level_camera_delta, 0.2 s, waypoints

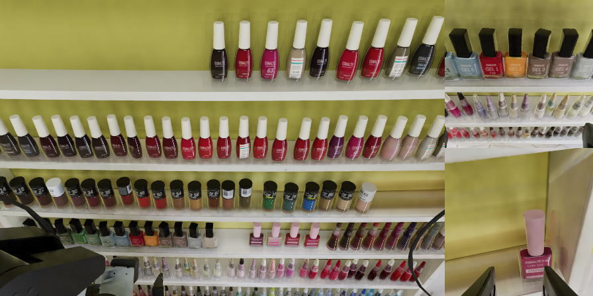R 460 438 355, 17 12 98, 98 4 -18, 35. L -179 573 295, 2 37 93, 100 0 -2, 97. Camera 503, -1 63 78, 100 1 0

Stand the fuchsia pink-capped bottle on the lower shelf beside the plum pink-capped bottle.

R510495508501498497501 L500500500500500500501
